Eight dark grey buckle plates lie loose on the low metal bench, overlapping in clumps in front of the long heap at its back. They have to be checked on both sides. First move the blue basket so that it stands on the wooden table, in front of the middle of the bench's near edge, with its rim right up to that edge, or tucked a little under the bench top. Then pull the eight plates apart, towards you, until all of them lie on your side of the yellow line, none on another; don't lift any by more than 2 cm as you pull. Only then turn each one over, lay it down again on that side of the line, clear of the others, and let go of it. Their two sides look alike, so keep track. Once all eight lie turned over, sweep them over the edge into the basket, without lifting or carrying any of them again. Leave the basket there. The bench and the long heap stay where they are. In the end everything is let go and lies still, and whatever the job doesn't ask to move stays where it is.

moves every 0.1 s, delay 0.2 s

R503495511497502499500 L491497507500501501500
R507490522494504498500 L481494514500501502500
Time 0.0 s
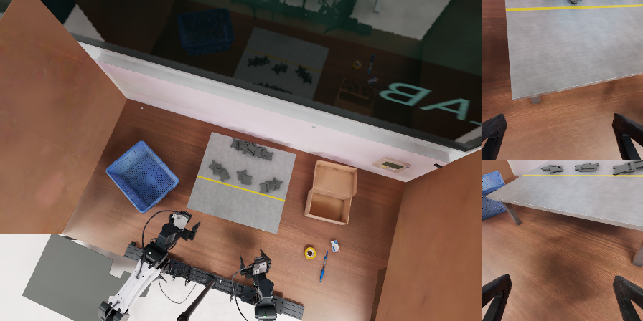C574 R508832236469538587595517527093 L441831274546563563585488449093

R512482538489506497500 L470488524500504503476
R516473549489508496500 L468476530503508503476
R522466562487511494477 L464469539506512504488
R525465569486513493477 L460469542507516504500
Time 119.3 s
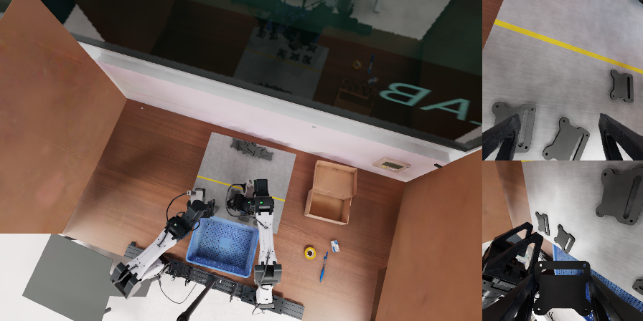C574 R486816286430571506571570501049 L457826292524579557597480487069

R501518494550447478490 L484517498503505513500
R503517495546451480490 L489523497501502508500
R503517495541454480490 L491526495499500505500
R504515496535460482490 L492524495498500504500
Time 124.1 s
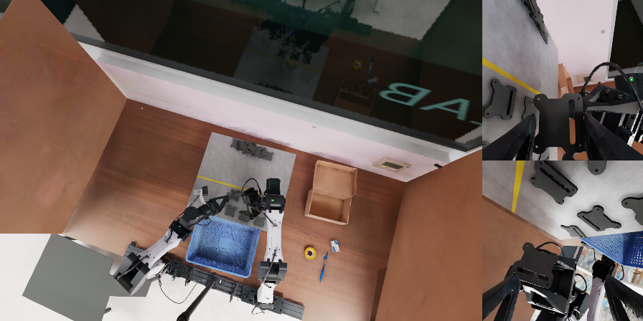C574 R495811288418557508509526404078 L488812293584511552516401496042

R499509508472518512500 L507487498495501489490
R492510508481511509500 L504484500498501493490
R485509506487506506500 L504483500501501495490
R481507505490504505500 L504483500502502495490
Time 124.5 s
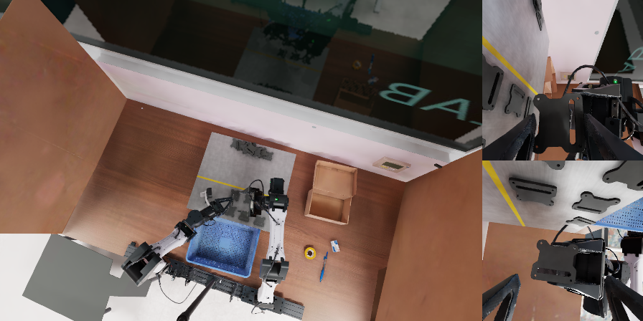C574 R495811290416553511491506401078 L490814293585508551507400505042

R482506502492502504500 L504483500503502496490
R487504500493502503500 L503483500503502496490
R495502501495502503500 L503485500503501497490
R498500501497501503500 L503485500503501497490
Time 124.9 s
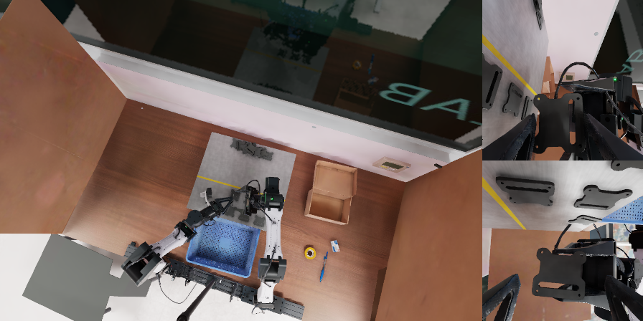C574 R490813291415552510489500401078 L490814293585508552506400505042

R498499500498500502500 L503486500503501497490
R498499500 L502488500503501498490
R498499501 L501492499
R498499500 L501495499
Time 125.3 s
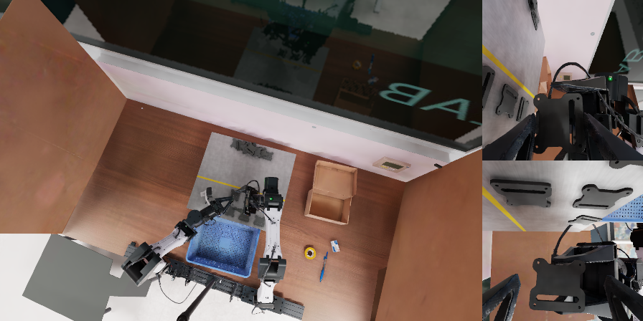C574 R490814292415552510488499401078 L490811293586505551504400504042

R498499501 L500496499
R499499501 L500497499
R499500502 L500498499
R499500502
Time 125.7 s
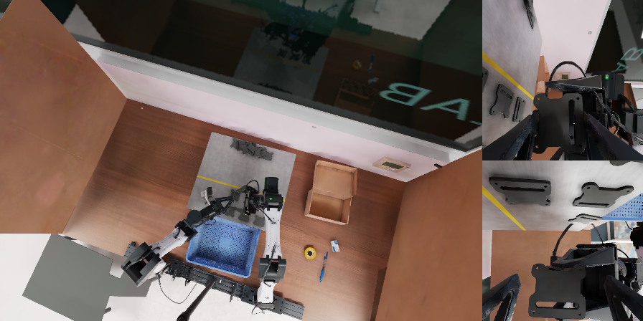C574 R490813291414551510488498401078 L490810293586504551503400503042

R500502502
R500503501
R500504501
R500503501
